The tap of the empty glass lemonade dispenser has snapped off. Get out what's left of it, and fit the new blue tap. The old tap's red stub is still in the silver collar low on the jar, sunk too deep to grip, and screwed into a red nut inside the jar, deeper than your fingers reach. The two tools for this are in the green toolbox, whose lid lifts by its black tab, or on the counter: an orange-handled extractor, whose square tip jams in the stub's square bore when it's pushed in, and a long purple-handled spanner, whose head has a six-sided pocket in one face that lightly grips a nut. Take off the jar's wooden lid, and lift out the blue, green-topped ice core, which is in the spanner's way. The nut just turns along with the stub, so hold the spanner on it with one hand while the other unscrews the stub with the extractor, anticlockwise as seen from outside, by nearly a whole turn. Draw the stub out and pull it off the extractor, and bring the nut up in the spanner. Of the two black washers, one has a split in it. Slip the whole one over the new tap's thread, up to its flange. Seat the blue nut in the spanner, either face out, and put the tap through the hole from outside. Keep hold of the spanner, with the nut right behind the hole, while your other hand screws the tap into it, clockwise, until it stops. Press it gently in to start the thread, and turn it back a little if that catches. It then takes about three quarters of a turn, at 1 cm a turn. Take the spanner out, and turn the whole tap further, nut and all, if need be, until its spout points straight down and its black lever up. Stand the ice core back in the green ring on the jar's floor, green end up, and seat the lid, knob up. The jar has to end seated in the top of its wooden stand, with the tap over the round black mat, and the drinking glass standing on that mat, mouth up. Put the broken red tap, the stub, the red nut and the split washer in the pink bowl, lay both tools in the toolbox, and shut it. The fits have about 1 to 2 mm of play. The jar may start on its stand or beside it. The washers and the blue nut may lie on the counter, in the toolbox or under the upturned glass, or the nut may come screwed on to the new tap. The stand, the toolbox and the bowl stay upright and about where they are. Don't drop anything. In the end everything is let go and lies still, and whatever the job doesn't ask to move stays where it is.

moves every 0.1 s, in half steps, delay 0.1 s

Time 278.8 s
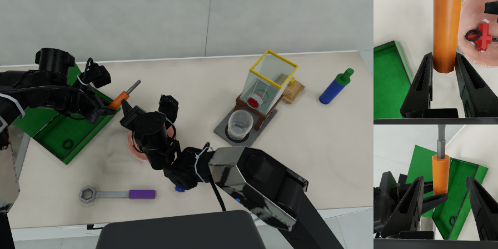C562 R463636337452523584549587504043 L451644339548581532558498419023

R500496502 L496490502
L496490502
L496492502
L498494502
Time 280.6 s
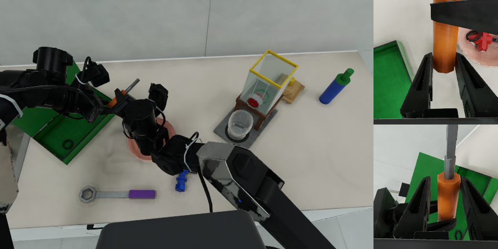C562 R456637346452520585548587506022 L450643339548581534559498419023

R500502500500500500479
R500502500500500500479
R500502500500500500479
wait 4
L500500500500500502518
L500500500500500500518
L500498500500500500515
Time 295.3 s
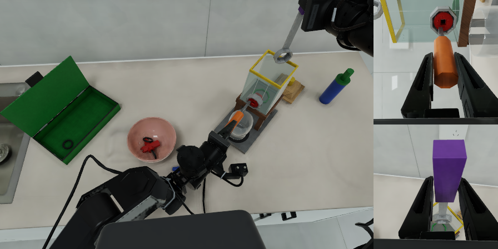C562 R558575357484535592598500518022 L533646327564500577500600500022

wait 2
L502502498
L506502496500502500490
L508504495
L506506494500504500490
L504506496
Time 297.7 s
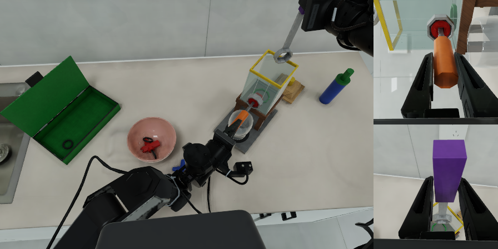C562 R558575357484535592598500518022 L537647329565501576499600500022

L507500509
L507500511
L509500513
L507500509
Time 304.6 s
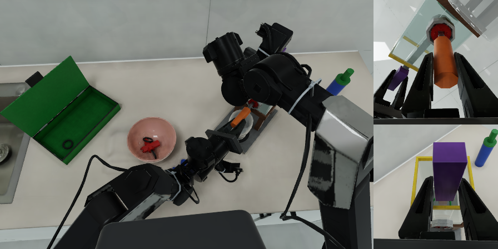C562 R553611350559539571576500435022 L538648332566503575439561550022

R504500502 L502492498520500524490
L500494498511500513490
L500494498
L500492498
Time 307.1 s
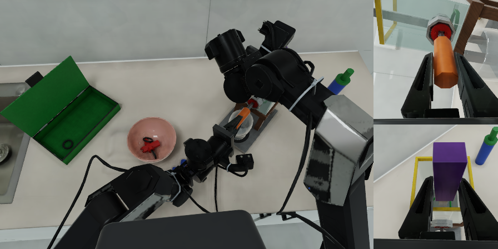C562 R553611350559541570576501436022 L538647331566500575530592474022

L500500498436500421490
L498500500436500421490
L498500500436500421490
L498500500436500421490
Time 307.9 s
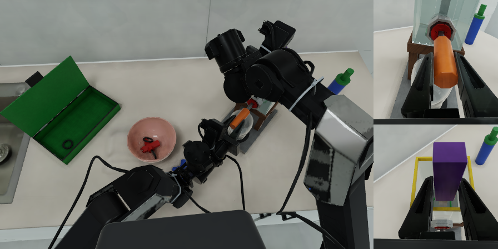C562 R553611351559541570576501435022 L537646331563498577574472439022

L498502500436500421490
L498502500436500421490
L498502500435500423490
L498502500434500421490
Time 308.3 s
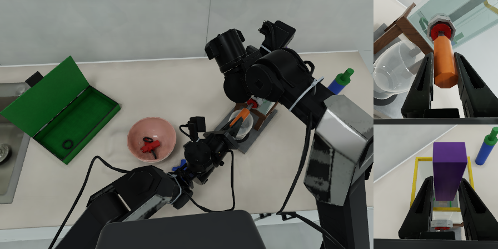C562 R553611351559541570576501435022 L537647331562499579538413469022

L498502500436500421490
L498502500435500423490
L498502500435500423490
L498500502436500421490
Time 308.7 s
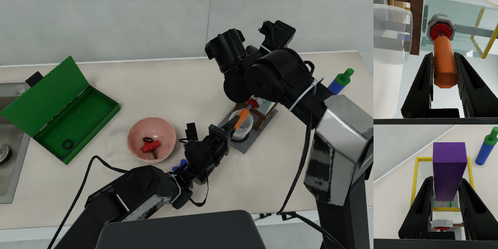C562 R553610351559541570576501435022 L536647331561502579474406523022

L500502500436500421490
L500502498436502421490
L502502498436502421490
L502500498463502455490
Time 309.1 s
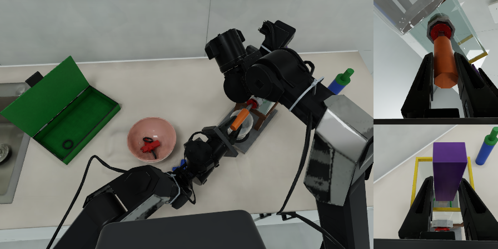C562 R553610351559541570576501435022 L536648331562503578434449555022

L500498500493500491490
hold
hold
hold
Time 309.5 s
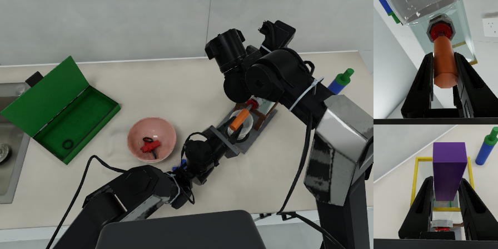C562 R553610351559541570576501435022 L537648331563504578429463559022

hold
L498498494
L497498490
R498500498 L495498488
R496498498 L493498489
R496498498 L493498489
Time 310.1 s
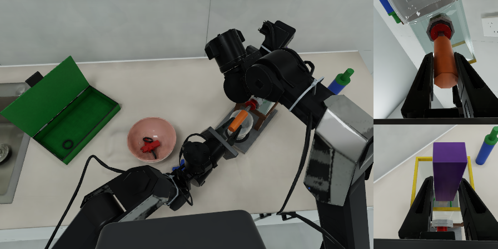C562 R553610350559541570576501435022 L535648329563504578429463559022

R494500498 L493498489
R494502498 L497498492
R494504498 L500496496
R496504500 L502496498
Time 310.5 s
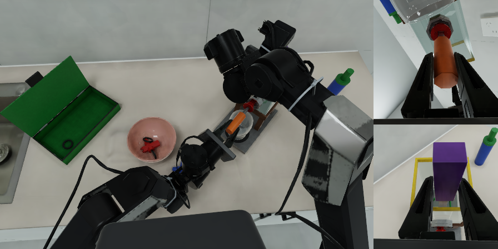C562 R553610350559540570576501435022 L534648328563504578429462559022

R496502500 L502496498
R496502500
R496502500 L500496498
R496502500 L502496498
R496502500 L502496498
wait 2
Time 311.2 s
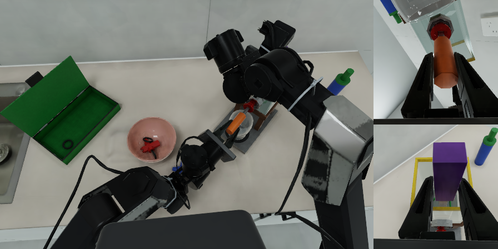C562 R553610350559540570576501435022 L534648328563504578429462559022

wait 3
R509502509
R517502517498500500490
R525502520 L489498489
R526496522 L480498476
R527488518504504494490 L469488480496498502490
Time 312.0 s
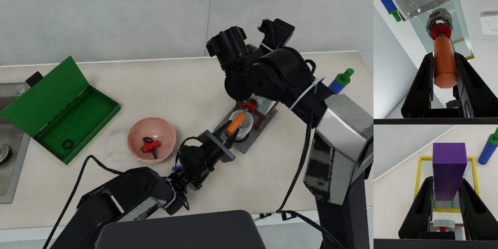C562 R553611353557543570578500437022 L532647326562503578428463559022

R523480514504504494490 L463480489496496504490
R518462503506494494490 L453458507496494502490
R514444499508484495490 L451446518496492502490
R517426491510472497490 L445432538498488500490
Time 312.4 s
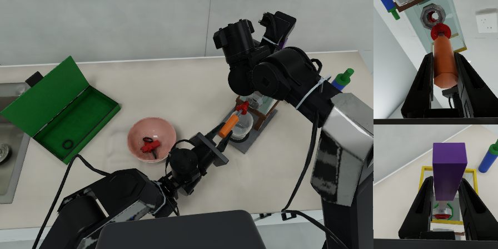C562 R553606355552539575583498444022 L526641324561507579428462559022

R519412489510462499490 L442424550500484498490
R527404492510454501490 L442424554500484500490
R532402494508450501490 L444426552500486500490
R534398494508458503490 L463452533500490498490
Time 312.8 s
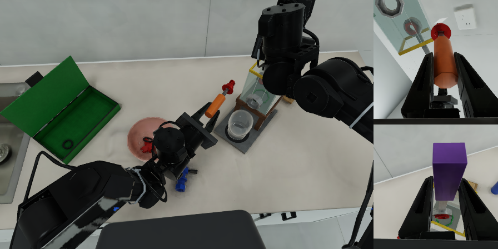C562 R552593354526538589596498473022 L517629332554508584424462553022

R534394496506466502490 L483482517
R529410486502480506490 L498506504
R532424474499496510490 L500512504
R526462448493514518490 L498510504
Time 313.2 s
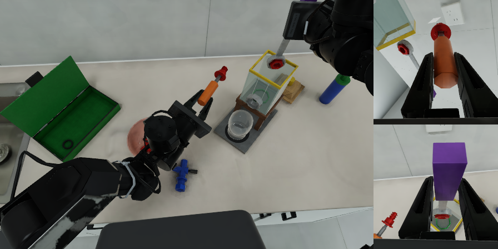C562 R556576351502538593600502497022 L513623335551506586422463550022

R525492432486526525490 L498510504
R514534415478532530490 L500506502
R517552409475538536490 L500504500
R512572411471538538490
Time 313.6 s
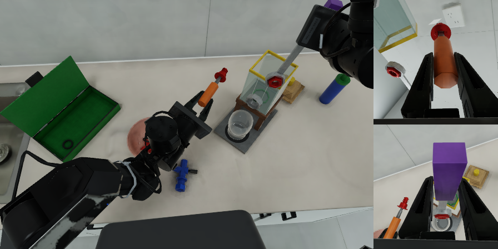C562 R559580335510552585593526473022 L514625335551507585422463550022

R512584417469540538490
R509592424469540538490
R507594428469538536490
R507596432469538536490
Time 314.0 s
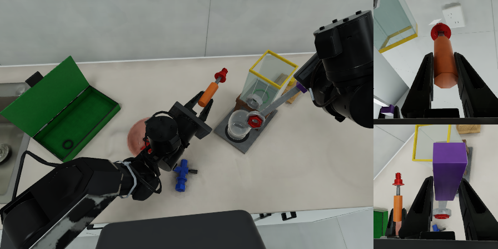C562 R559595321513571570573541445022 L514625335551507585422463550022

R507600436471540538490
R506602442471540538490
R508604446471540536490
R509606453473542536490
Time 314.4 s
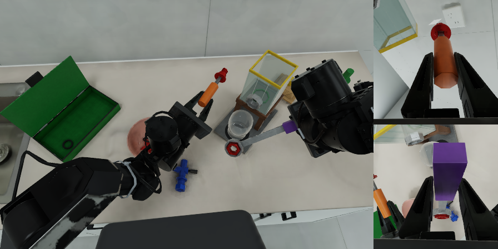C562 R557618307503588547537543418022 L514625335551507585422463550022

R507608454473542536490
R507610458473540536490
R505612460473540536490
R504616468473540534490
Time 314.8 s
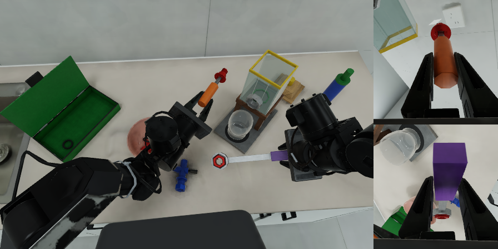C562 R555639298487594530501531405022 L514625335551507585422463550022

R502618472474538532490
R501620484474536530490
R499622490474534528490
R500608498480528521490
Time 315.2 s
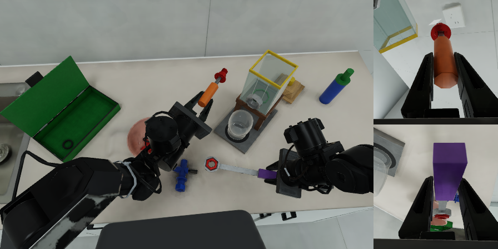C562 R552658295470593520476513404022 L514625335551507585422463550022

R502594502485520513490
R501580508489514509490
R501570512491512507490
R506552506496508502490
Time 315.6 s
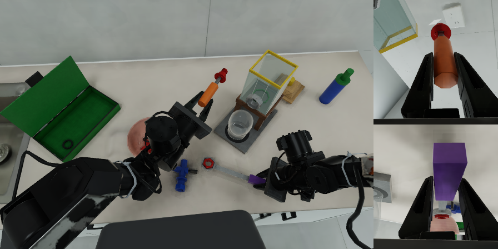C562 R550676296461591516463500407022 L514625335551507585422463550022

R510538501
R510522501
R510514505
R510508503500504498514
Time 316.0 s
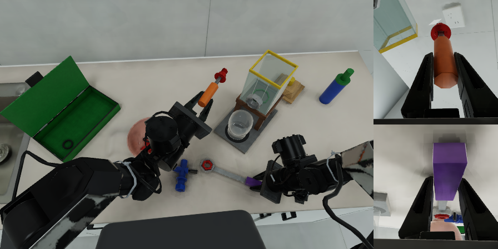C562 R550681295461591514463499407022 L514625335551507585422463550022

R510504505500504498513
R510504505500502498511
R510504503
R510502503
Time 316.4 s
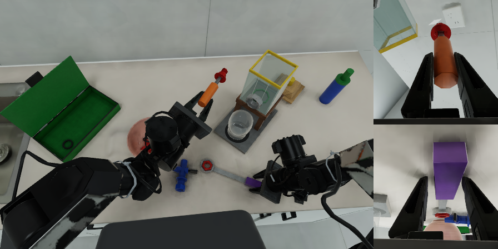C562 R550681296461591515462498408034 L514625335551507585422463550022

R508502501
R504500502
R504500500
hold
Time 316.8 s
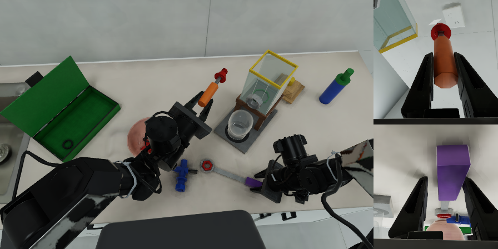C562 R550681296461591515461499408034 L514625335551507585422463550022

hold
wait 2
R504484500 L472506466499506508490
R510468499502500500500 L443512430499512514490
R496452506512494503500 L426516410499514516490
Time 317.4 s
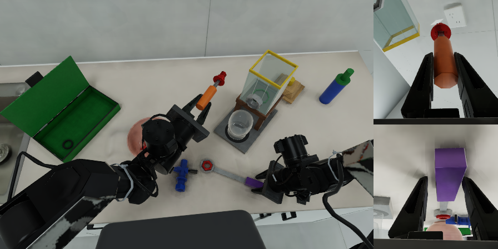C562 R552680295462591514461498408034 L511626331554509584424461552022

R479444511518490505500 L424518412497514516490
R455442517527482510518 L428526411495516520490
R436440521535476511518 L428526411494516522490
R418442528541472513510 L430530413494520524490
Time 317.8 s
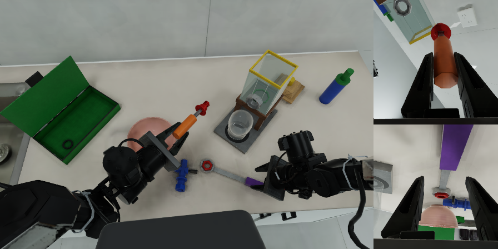C562 R545669298456586525471512405050 L496630311562519576438453562022

R406442529545468515500 L434534415494524528490
R400444531545468515500 L449544434494530534490
R400448527545468513500 L464550449491534539490
R400450527545468513500 L493552489491534539490
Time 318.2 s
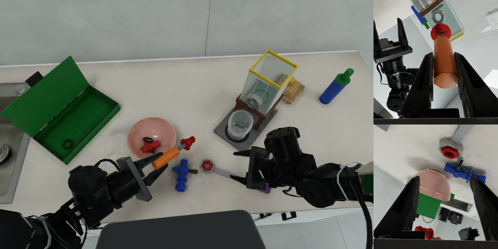C562 R530660304444573538486537408051 L487637298570534563461445574022

R402454523541468513500 L519546519491534539490
R439474514523480510500 L546540557494530534490
R476492504506494504500 L561540573492528531490
R494502498 L542524553495516518490
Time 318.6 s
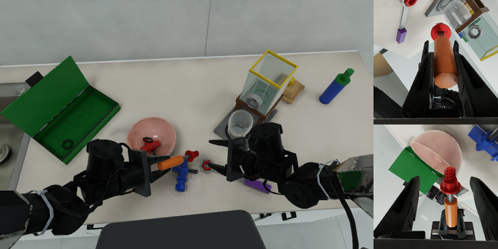C562 R515652309432559543497557418051 L493647304570558541499443582022

R496500496 L516508523498504504490
R498500498
R496500498
hold
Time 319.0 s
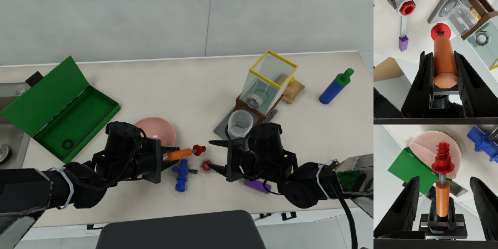C562 R515652309432560543497557418051 L495648307570560540501443582022

hold
hold
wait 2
R487506507502500502500
R475512514
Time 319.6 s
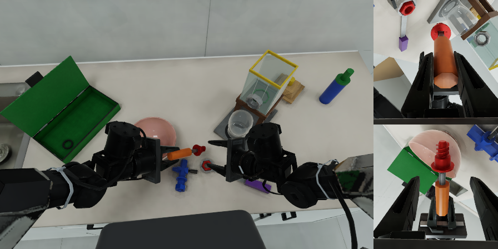C562 R514652309432559543498557418051 L495648307570560540501444583022

R466522522502500502500
R462526523
R471524518
R479518513
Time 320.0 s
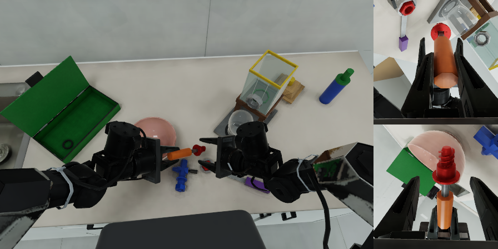C562 R509656312431559543497557418051 L495648307570560540501444583022

R487510509
R491504507
R496502504502500500460
R498500504502502500460
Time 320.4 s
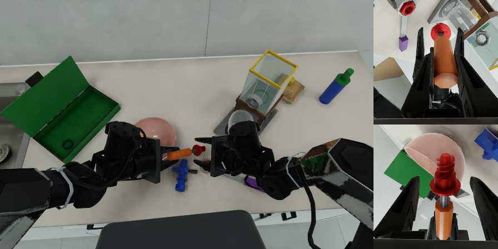C562 R506658313431559543497557418045 L495648307570560540501444583022

R500498502502502500462
R500498502502500502470
R500498502502500502470
R500498502502500502470
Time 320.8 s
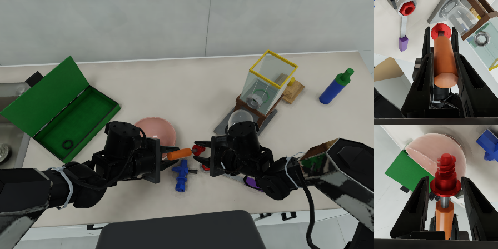C562 R506658314432558544497558418031 L495648307570560540501444583022

hold
hold
hold
hold
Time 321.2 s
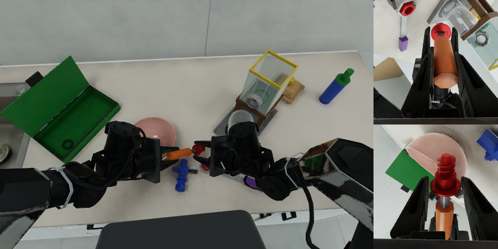C562 R506658314431558544497558419031 L495648307570560540501444583022

R506504502 L494496496
R514510505500500498490 L489492491
R518512507 L487488489
R523518512 L485486491
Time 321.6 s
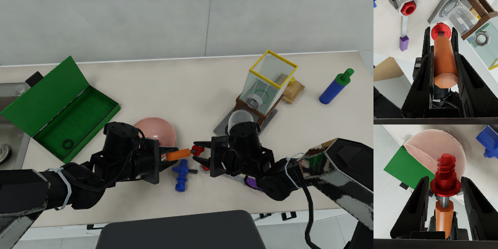C562 R506658313429556542498558419031 L494648306570560540501444583022

R529522516498506496490 L485486491
R533526516496506494490 L483486489
R525520512498506494490 L488490493
R508510503 L494494500
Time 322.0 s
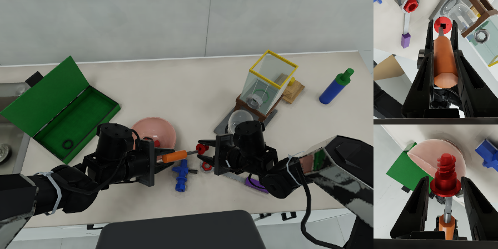C562 R510661316431557544497558419031 L492646304570560539502444583022

R502506498
R502506498
R502506498
R504504498
R502504500
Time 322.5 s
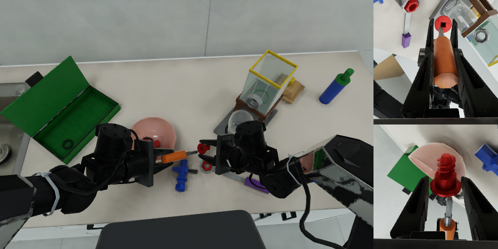C562 R510661316431558544496558419031 L492646304570560539501444583022

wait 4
L460498527525506512490
L418496552551512522490
L393496566558510526490
L393500564558508530490
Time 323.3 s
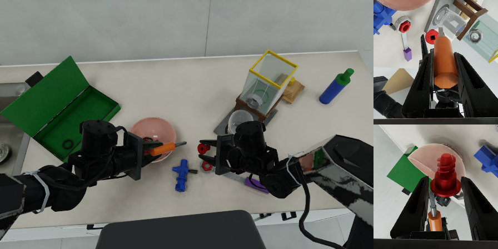C562 R510661316431558544497558419031 L479645312566556551517423562022

L395508565556508534490
L397516565552508536490
L397522563549508540490
L395528563547508544490
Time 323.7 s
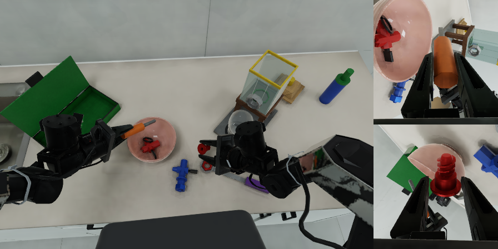C562 R510661316431558544497558419031 L462645324558548565540413529022

L397526563547508545490
L397526565547506547490
L401530563545508549490
L401534563543508549490
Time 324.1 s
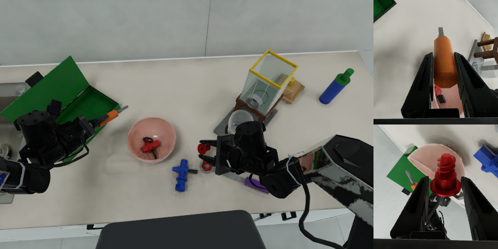C562 R510661316431558544497558419031 L442649335548542577569428496022

L403538561540506551490
L403542559538506553490
L410544556536508551490
L412544554536508551490
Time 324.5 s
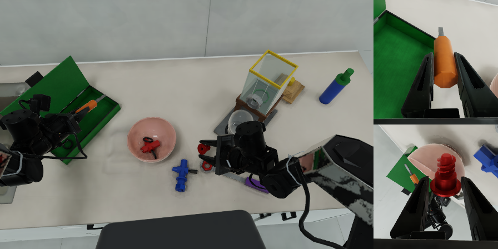C562 R510661316431558544497558419031 L421656348539533586591469471022

L429550543529506540490
L445552534524502532490
L470556520515502519490
L485556509505502508490
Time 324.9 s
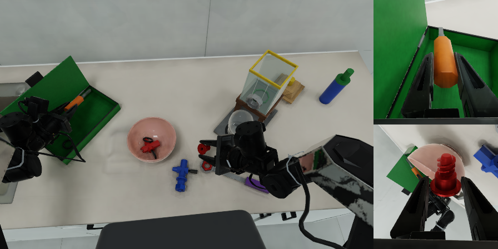C562 R510661316431558544497558419031 L411664355535526590594496465022

L496544504
L498532502
L500518502
L500512502
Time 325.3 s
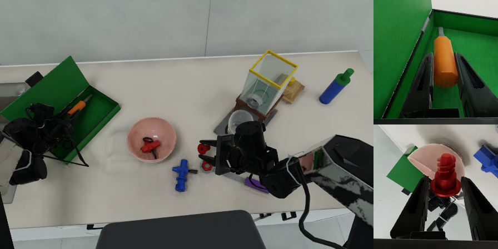C562 R510661316431558544497558419031 L409672355535526590593499464022

L500508502502500500515
L500504502500500500515
L500504500500500498512
L500504500
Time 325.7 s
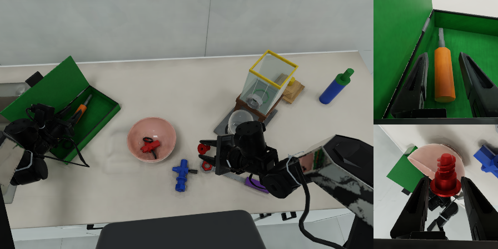C562 R510661316431558544497558419031 L409672356535525590593499464035

L500504500
L500506498
L500506498
hold
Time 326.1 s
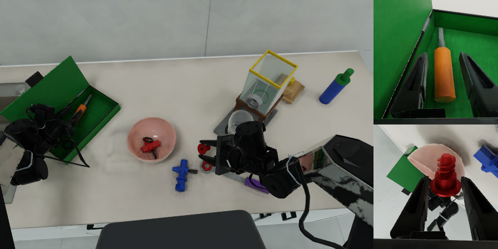C562 R510661316431558544497558419031 L409672356535525590593499464035

hold
hold
hold
R467482512515484485490 L500484496
R434464523530468470490 L499468490
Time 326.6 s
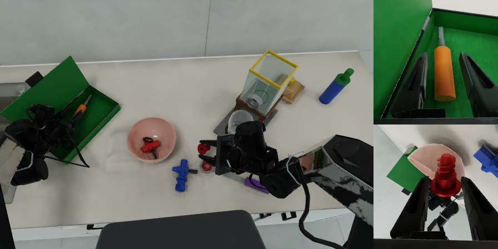C562 R510662316434561543504560420031 L409673356535526590593499464035

R408452529536462471490 L495454484494496502500
R408458529536462471490 L493450483488494503500
R412476528534462468490 L495458480476492504515
R414484528532464468490 L498468476466490506515
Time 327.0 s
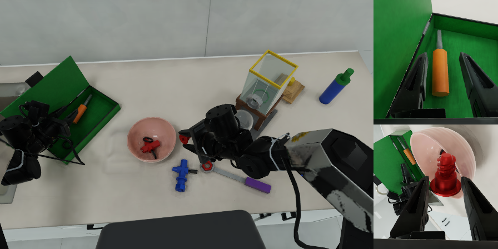C562 R493655322437565542539573444031 L408666352532535588595496468041

R412494530535464466490 L498482468453486507509
R412500528535464466490 L500490466445484508500
R414514524532464468490 L505496464441482508500
R418524524530466470490 L505498464441482508500
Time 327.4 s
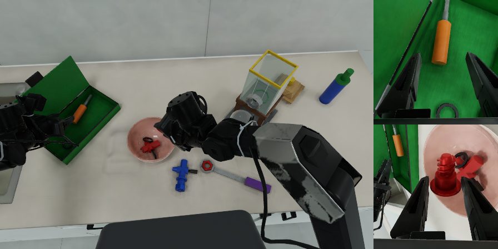C562 R480654327443570543565571473031 L406667345520564574598491481050

R432542519524474476490 L505500462441484508500
R445556516519478481490 L503504462439484508500
R467560508511488489490 L502504466439484508500
R484556503504496494490 L502510466439484508500
